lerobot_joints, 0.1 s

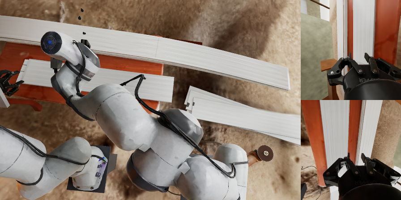R joints 80 40 -34 -80 6 133 143, 500 317 226, 39 7 -92, 92 -4 39, 48. L joints 43 20 22 -124 -76 115 38, 402 719 137, 77 -29 -57, -59 5 -81, 56. Camera 90 -23 948, 28 2 -96, 8 -100 0
{"right_j1.pos": 80.2, "right_j2.pos": 40.3, "right_j3.pos": -34.1, "right_j4.pos": -80.4, "right_j5.pos": 5.5, "right_j6.pos": 132.5, "right_j7.pos": 143.3, "right_grip.pos": 54, "left_j1.pos": 43.1, "left_j2.pos": 20.5, "left_j3.pos": 21.9, "left_j4.pos": -124.2, "left_j5.pos": -76.4, "left_j6.pos": 115.5, "left_j7.pos": 37.7, "left_grip.pos": 63}

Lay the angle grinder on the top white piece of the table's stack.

{"right_j1.pos": 80.2, "right_j2.pos": 40.2, "right_j3.pos": -34.1, "right_j4.pos": -80.5, "right_j5.pos": 5.5, "right_j6.pos": 132.5, "right_j7.pos": 143.2, "right_grip.pos": 54, "left_j1.pos": 42.4, "left_j2.pos": 18.8, "left_j3.pos": 22.5, "left_j4.pos": -125.4, "left_j5.pos": -73.7, "left_j6.pos": 115.8, "left_j7.pos": 35.0, "left_grip.pos": 62}
